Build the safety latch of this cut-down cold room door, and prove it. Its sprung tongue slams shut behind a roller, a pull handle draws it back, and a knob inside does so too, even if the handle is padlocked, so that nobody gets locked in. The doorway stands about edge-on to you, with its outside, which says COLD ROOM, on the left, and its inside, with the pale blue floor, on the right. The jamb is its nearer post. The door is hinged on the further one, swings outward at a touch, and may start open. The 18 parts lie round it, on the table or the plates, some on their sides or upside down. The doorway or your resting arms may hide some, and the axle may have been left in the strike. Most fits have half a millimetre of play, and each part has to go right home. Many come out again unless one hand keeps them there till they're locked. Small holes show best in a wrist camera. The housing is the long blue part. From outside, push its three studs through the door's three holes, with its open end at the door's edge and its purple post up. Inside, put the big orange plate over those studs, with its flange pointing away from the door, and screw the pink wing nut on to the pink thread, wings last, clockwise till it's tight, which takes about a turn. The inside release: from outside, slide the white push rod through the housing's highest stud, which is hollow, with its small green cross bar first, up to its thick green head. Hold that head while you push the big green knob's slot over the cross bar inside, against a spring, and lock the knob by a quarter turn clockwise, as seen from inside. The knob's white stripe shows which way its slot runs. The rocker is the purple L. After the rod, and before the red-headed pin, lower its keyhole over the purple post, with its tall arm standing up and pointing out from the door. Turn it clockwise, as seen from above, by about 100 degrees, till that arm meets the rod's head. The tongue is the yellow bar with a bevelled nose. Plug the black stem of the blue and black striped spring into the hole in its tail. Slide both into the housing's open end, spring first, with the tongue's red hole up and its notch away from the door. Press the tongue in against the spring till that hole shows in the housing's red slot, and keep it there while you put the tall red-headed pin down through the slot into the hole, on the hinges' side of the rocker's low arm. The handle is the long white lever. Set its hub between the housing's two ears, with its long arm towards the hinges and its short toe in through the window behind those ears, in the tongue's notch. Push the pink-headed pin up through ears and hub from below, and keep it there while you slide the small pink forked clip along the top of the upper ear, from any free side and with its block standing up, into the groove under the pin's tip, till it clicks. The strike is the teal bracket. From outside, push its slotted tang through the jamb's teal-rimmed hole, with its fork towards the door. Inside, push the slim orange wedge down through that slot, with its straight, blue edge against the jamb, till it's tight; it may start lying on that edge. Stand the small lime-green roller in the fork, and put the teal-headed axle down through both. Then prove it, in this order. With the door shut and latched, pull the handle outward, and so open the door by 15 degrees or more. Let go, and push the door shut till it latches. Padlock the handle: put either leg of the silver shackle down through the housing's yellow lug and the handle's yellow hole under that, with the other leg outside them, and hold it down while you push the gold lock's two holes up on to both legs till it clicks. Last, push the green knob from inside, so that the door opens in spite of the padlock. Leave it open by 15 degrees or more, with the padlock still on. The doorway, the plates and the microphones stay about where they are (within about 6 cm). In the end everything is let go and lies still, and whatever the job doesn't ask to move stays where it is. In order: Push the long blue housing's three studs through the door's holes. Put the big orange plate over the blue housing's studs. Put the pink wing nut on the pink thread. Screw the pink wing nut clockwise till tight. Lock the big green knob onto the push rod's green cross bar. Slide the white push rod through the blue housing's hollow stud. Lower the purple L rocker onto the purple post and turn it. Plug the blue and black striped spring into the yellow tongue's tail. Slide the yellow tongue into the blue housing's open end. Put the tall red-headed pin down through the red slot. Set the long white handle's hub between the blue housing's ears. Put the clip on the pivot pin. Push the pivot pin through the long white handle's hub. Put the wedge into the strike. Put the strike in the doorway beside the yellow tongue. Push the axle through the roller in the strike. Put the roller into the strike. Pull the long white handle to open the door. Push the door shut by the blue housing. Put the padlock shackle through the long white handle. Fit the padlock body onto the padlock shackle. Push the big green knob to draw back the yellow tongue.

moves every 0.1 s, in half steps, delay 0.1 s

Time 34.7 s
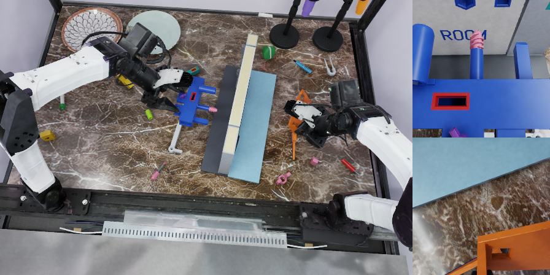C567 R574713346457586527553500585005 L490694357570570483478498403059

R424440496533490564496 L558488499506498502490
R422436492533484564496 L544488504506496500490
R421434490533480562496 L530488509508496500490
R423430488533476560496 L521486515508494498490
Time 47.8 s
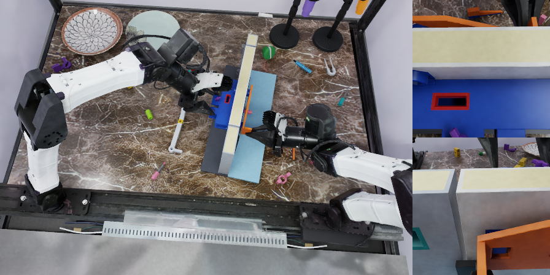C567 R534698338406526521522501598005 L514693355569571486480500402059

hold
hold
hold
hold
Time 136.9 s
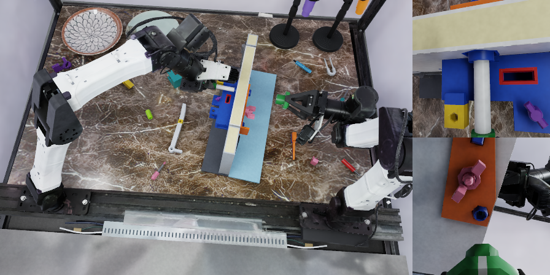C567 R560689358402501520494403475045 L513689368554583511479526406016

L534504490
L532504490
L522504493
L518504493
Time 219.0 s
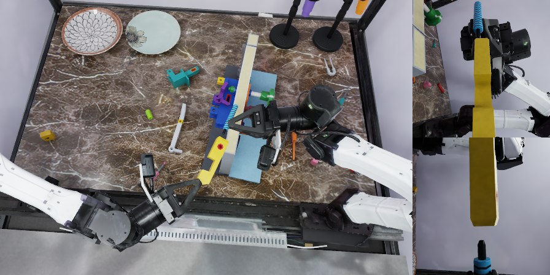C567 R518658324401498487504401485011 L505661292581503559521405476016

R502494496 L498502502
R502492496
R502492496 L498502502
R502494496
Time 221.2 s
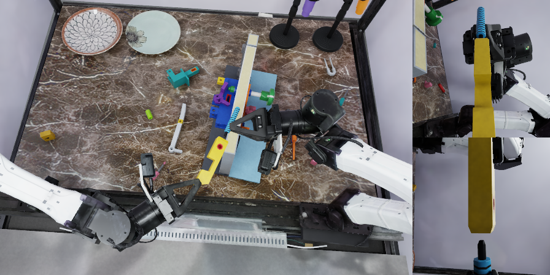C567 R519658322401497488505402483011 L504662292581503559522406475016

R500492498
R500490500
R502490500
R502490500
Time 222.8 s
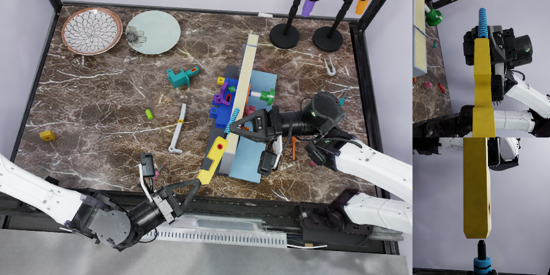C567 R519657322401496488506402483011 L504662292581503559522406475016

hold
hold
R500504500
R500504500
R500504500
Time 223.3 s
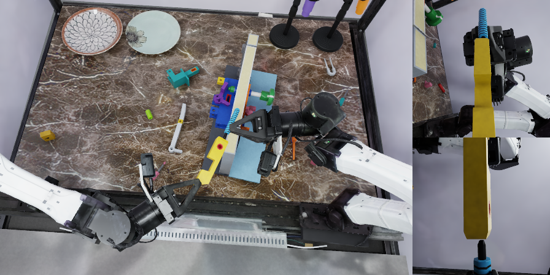C567 R519657322401496489506402483011 L504662292581503559522406475016

hold
hold
hold
hold
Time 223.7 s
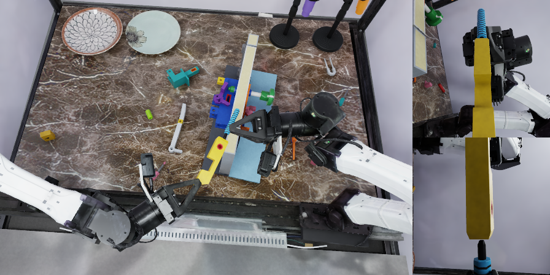C567 R519658322401496489505401484011 L504662292581503559522406475016

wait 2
R498500498
R498502498504502500490
R496502496
R496504496
R498504494
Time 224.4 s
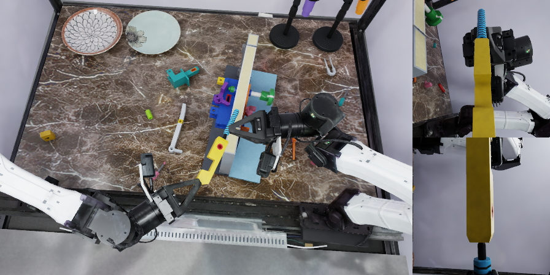C567 R518658321401496489505402483011 L504662292581503559522406475016

R498506494
R498502494
R498500492
R500500494
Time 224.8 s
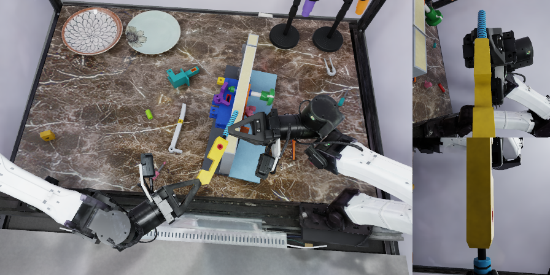C567 R518658320401496490505402483011 L504662292581503559522406475016

R500502496
hold
hold
hold
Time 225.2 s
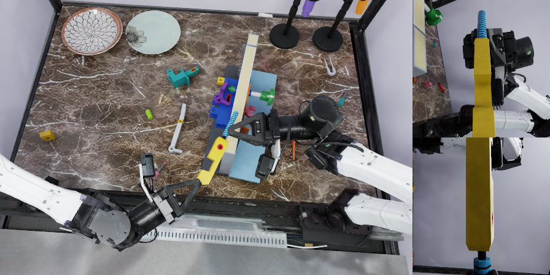C567 R518658320401497490505402483011 L505662292581503559522406475016

R498502496
R496502494
R494502490
R494502490
R496500494
hold
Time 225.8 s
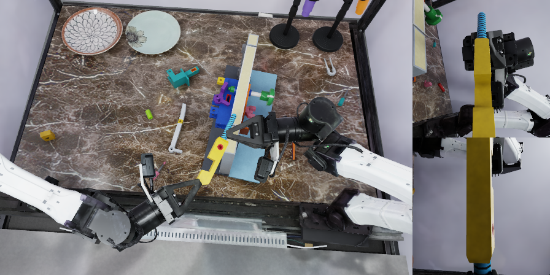C567 R517658318401497489505402483011 L505662292581503559522406475016

hold
hold
hold
R500500500498500502523
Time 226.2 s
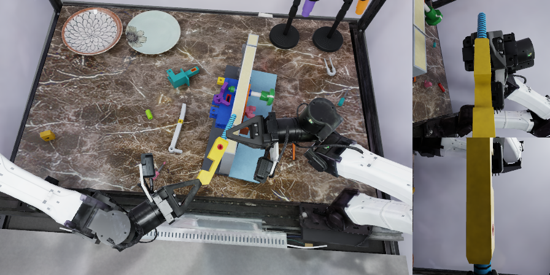C567 R517658318401497490505402483011 L505662292581503559522406475016

R500500500498500502523
R500500500498498502520
R500496502
R500494502
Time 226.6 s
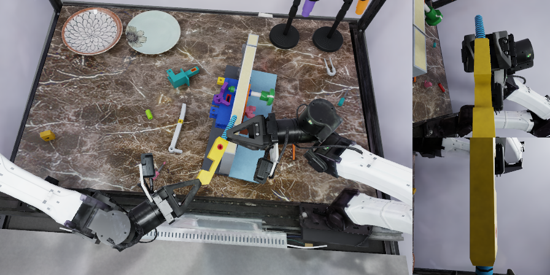C567 R517659318401497489505402483032 L504662292581503559522406475016

hold
hold
hold
R518504503
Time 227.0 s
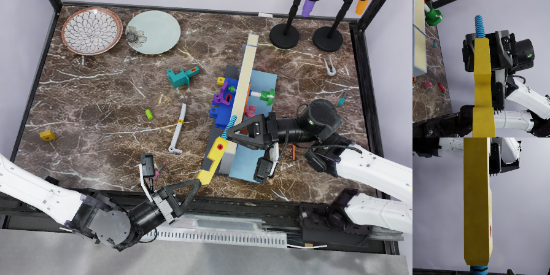C567 R517658318401496489506402483032 L504662292581503559522406475016

R534504502500498498500
R544504498
R536500492
R529504489500494498500
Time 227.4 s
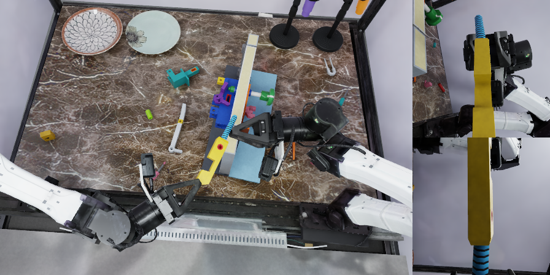C567 R521658320401495490507402482032 L504662292581503559522406475016

R524510493496494496500
R524514499496498494500
R524510499
R524508497
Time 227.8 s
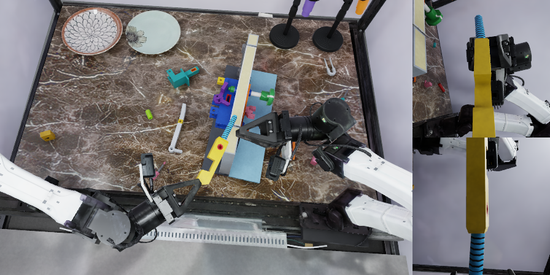C567 R524658320401495489507402482032 L504662292581503559522406475016

R524508499
R520512499496500496500
R514512495496498496500
R510512494496498496500
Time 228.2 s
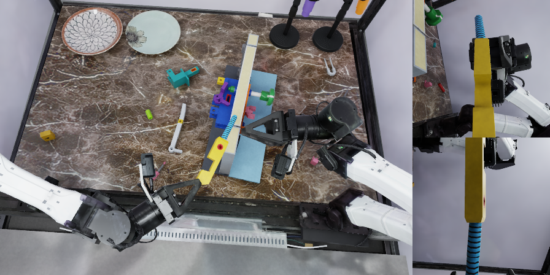C567 R527657320401495490507402481032 L504662292581503559522406475016

R506508496
R504508498
R504508498
R504508498
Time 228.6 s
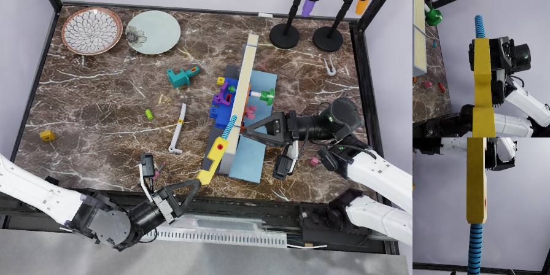C567 R527658320401495489507402481032 L504662292581503559522406475016

R504508498
R502506498
R502504498
R500504500
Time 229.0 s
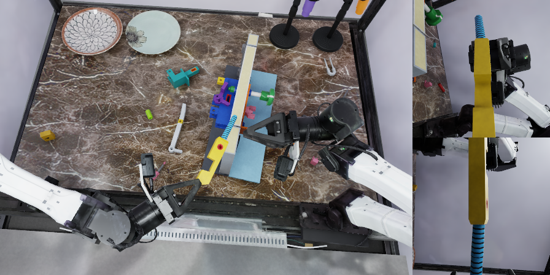C567 R528658319401496489506402483032 L504662292581503559522406475016

hold
hold
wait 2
R504498510494508498495 L478520505494496494490
R507498518486514495495 L454538510489494489490
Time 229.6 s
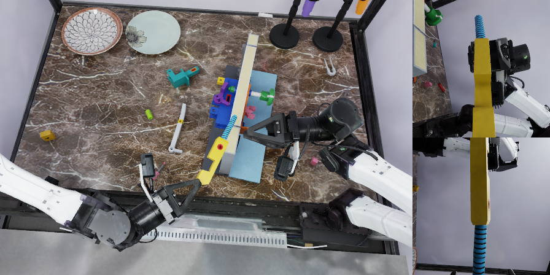C567 R528659319401496489505402484032 L504662292581503559522406475016

R511498523480522491500 L433554513485490485490
R509496524480520493500 L441534513483490481490
R511496527474524491500 L449528515477486473490
R514494533469526487500 L455536518472484467490
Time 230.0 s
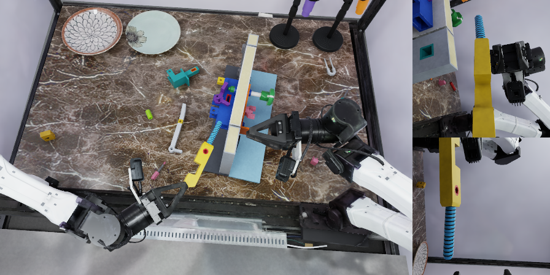C567 R530660320400499495501400490028 L496672293580504560521405479016

R514490531471526489500 L461540516477484471490
R518484531469528487500 L489550519477480471490
R520488533465530488500 L517550519474474467490
R524492535461532484500 L535552516476474469490
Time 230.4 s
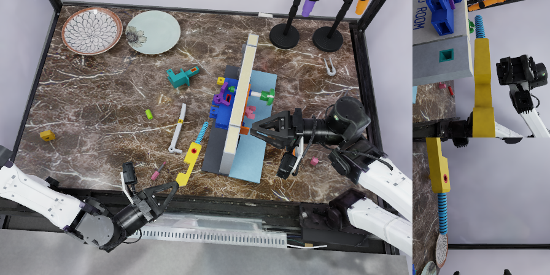C567 R532661323400506505494400504028 L492680295576502565512401489016

R528494535459534482500 L543544512479476471490
R531500528459536482500 L543520512481480473490
R535504524459536480500 L541514510485484477490
R541510518457536480500 L540518508489488485490
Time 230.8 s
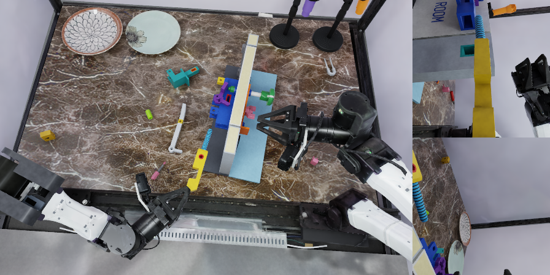C567 R536661328403517518488403523028 L499689295571501571505400496016

R543510518457536480500 L544524508494492492490
R547516514459536482500 L547520512496494494490
R551518510459536482500 L549514514498496494490
R554522507461538480500 L535508512
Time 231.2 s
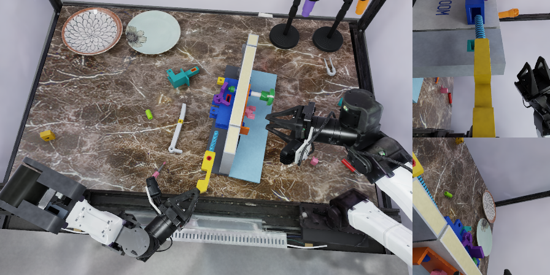C567 R542665330410531529483412544028 L505693295568500574502400499016

R558518505461540480500 L524504507
R560518501463540480500 L514500503
R564520499465540480500 L512498503
R564520499465540480500 L512498503
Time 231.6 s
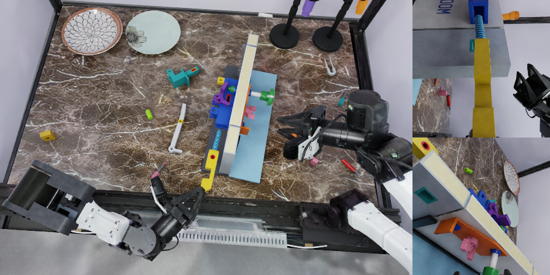C567 R550670330420547537484423562028 L507694296567500574500400500016

R566520497467542482500 L512500503
R564518497469542482500 L510500504
R566520495469542480500 L506502502
R566516497469542480500
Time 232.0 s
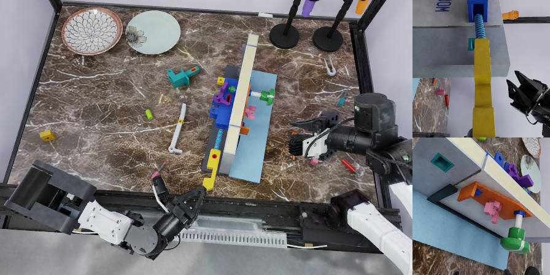C567 R560675329433561542490436576028 L508693296567500574499400500016

R566514497471542479500
R566518499471542479500
R566520497469540480500
R566520497469540480500
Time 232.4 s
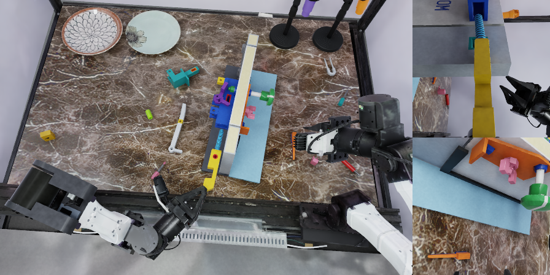C567 R569679328448574543500449586028 L508694296567500574500400500016

R566516499471540479500
R564516497473540477500
R566516497473540477500
R566514497473540477500
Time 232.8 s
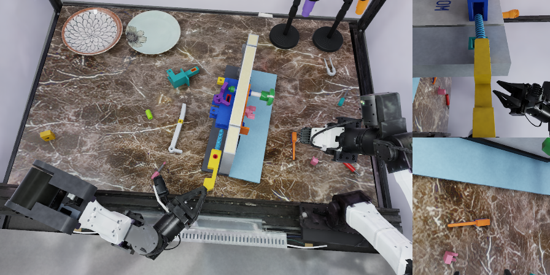C567 R579684328464585539512463592028 L508694296567500574500400500016

R568514497473542477500
R568514497475540477500
R568512495475540477500
R568512497475540475500
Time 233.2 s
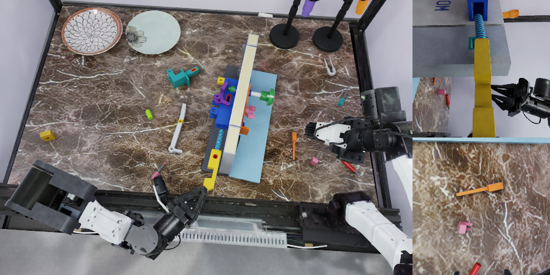C567 R588689327481594530527476593028 L508694296567500574500400499016

R568510497475538475500
R570512497475538475500
R572512496475538473500
R572512496473538473500
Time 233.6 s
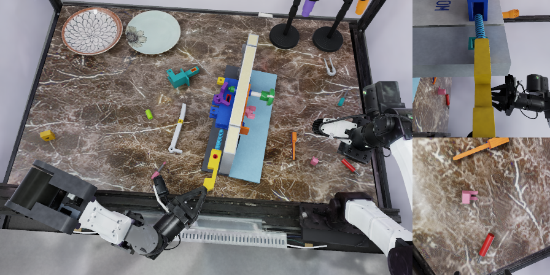C567 R598694326496599517543487589028 L508694296567500574500400499016

R572512496473536473500
R570512495473534473500
R562506493477528475500
R552502495481524479500
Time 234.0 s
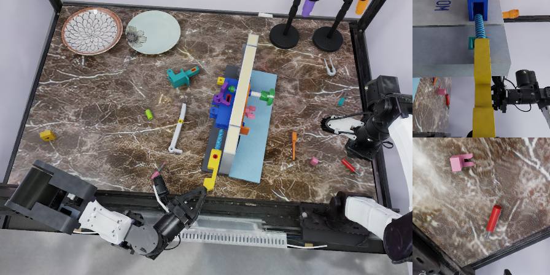C567 R607699324507600499557496582028 L508694296567500574500400499016

R538494500489516485500
R532492500489512487500
R528492501491510486500
R528492501489510487500
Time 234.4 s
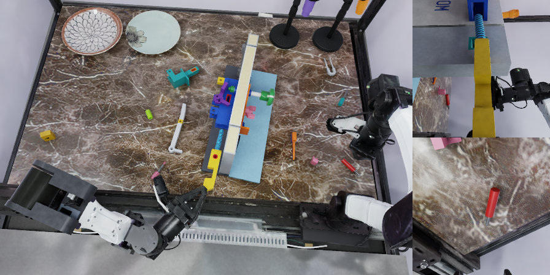C567 R612701324513599491563499577028 L508694296567500574500400499016

R528494501489510489500
R528492501491510488500
R528492501491510488500
R526492501491510488500
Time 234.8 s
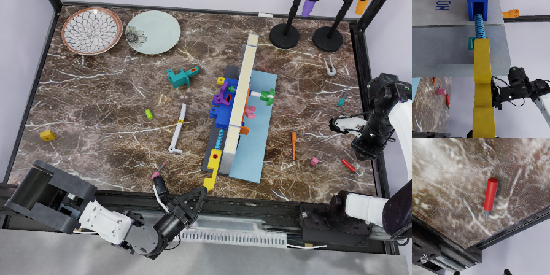C567 R615702323515598485567501574028 L508694296567500574500400499016

R520490503494506490500
R514488503496504492500
R510484504500502494500
R510484504500502494500
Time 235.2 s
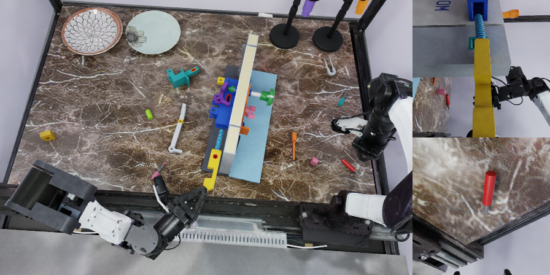C567 R617703323517597482569502572028 L508694296567500574500400499016

R510484504500502494500
R510484504
R508486502
R504494498
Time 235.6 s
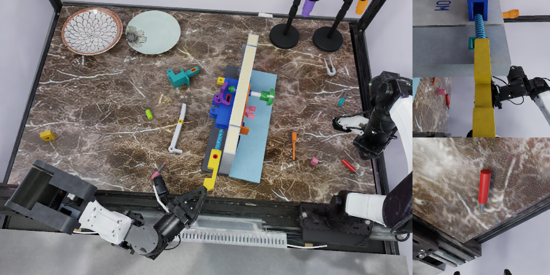C567 R618702324518597483569500572028 L508694296567500574500400499016

R502498496
hold
hold
hold
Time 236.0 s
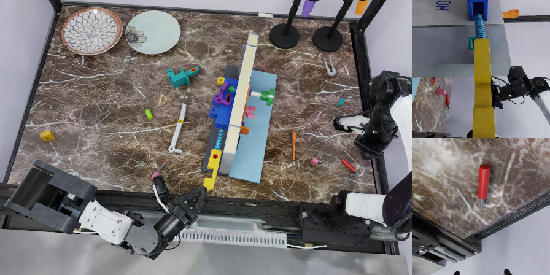C567 R618701323519596481570500572028 L508694296567500574500400499016

hold
R491524514496502494500
R481550529489504489500
R476572541485506485500
R474580547489510481500
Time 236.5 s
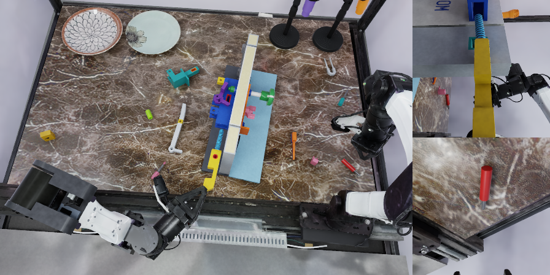C567 R617704325521595476570502571028 L508694296567500574500400499016

R478578547495516476500
R484568535497514478500
R485564527497508480500
R495556514499504486500
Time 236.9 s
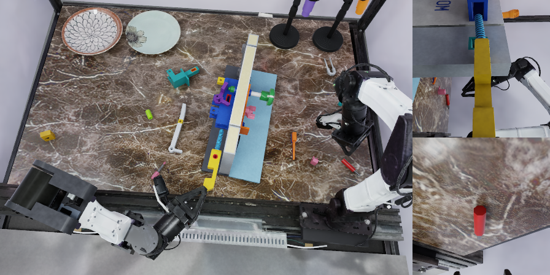C567 R613715331529590467573501568028 L508694296567500574500400499016

R500552506500500490500
R510550492
R513548481
R513540479
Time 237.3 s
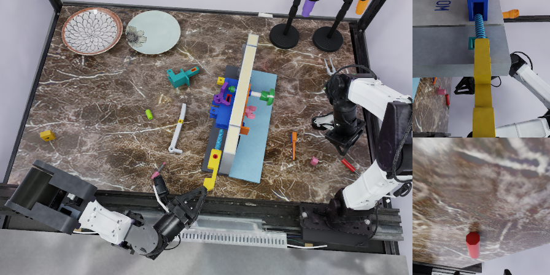C567 R613722333533588466574498567028 L508694296567500574500400499016

R513534481498498498500
R513530481
R511528477494498500500
R507524478494496500500
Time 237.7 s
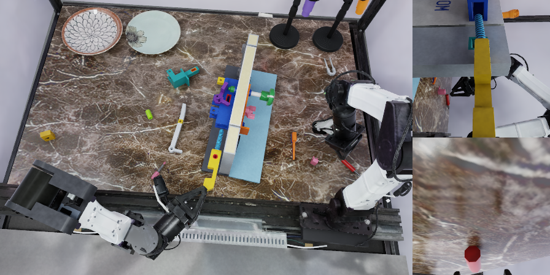C567 R615726331533588466575497566028 L508694296567500574500400499016

R507522478494496500500
R507522478494496500500
R509524476492496500500
R507522478492496500500
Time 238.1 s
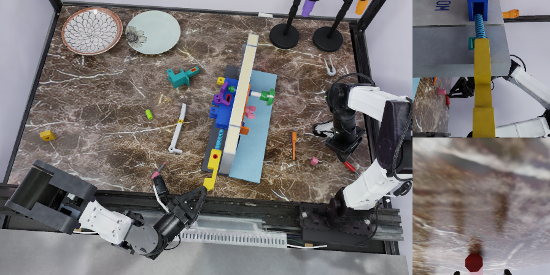C567 R616728330533588465576497565028 L508694296567500574500400499016

R505518480494494500500
R503512482494494500500
R503510484494494502500
R503508484494494502500
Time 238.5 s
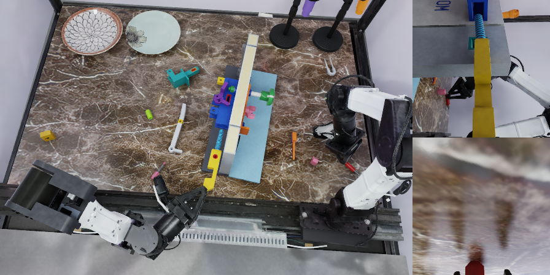C567 R616729329533587464576498565028 L508694296567500574500400499016

R501508484496494502500
R501508486496496500500
R500504492
hold
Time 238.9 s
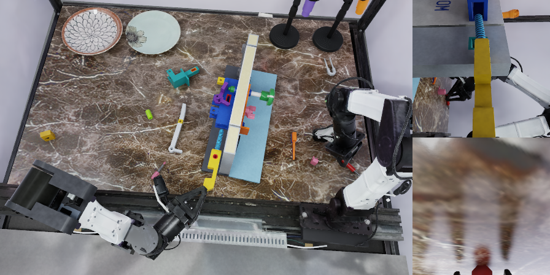C567 R616730327533587463575500566028 L508694296567500574500400499016

hold
hold
hold
R500498500500500500477
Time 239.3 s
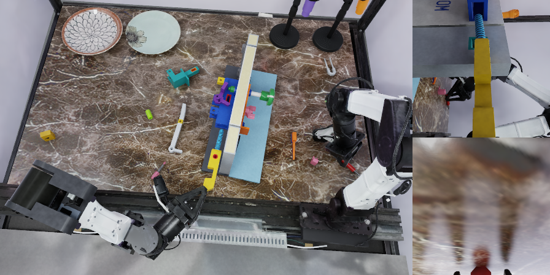C567 R617730327533587463575500567028 L508694296567500574500400499016

R500498500500500500477
R500498500500500500488
R500498500500500500494
R500498500500500500494
